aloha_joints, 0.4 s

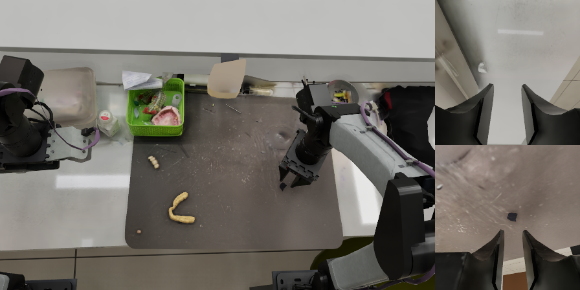R joints 7 95 57 -52 0 41, 240 -257 43, -1 1 -100, -55 -83 0, 23. L joints -10 89 69 -70 0 78, 259 300 121, 0 -1 -100, -100 -4 1, 35. Camera 0 0 853, 37 -11 -92, -4 -99 10
[-0.173, 1.551, 1.200, -1.222, 0.005, 1.356, 0.41, 0.124, 1.658, 0.989, -0.904, -0.005, 0.708, 0.27]

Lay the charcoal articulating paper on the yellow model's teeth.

[-0.173, 1.551, 1.200, -1.222, 0.005, 1.356, 0.39, 0.125, 1.685, 0.952, -0.851, -0.003, 0.763, 0.31]
